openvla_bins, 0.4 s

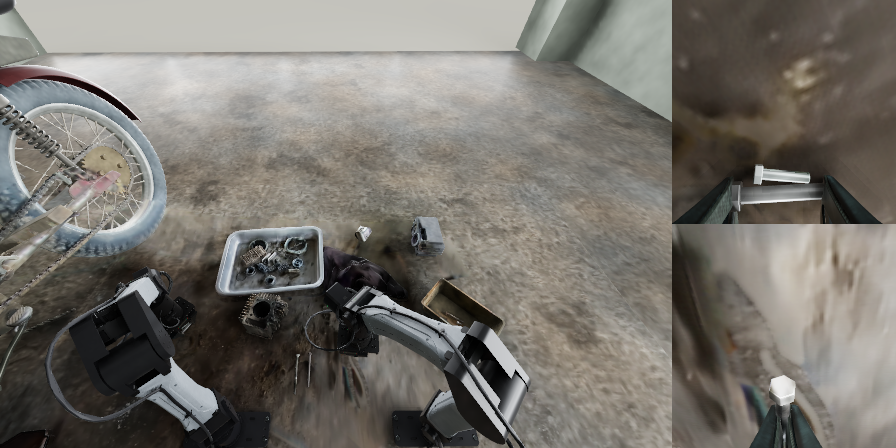R 52 348 715, -4 74 67, 100 9 -3, 6. L -459 315 804, 0 66 75, 46 -67 58, 41. Camera 825, 0 -66 -75

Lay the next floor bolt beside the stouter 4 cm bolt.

128 135 134 127 125 123 0 126 118 120 137 123 132 0
